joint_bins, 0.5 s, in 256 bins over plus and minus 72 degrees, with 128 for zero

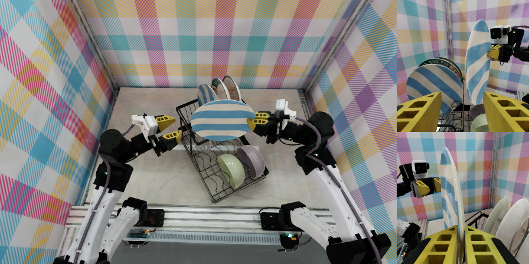R joints 13 55 55 8 -61 9, 234 -103 423, 29 96 6, 96 -29 -4, 4. L joints -13 39 50 -3 47 -5, 203 134 421, 49 -87 8, -87 -49 2, 46. Camera -148 49 962, 53 2 -85, 3 -100 -1

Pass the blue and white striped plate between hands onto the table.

128 128 128 130 128 129 0 128 128 128 128 128 128 123
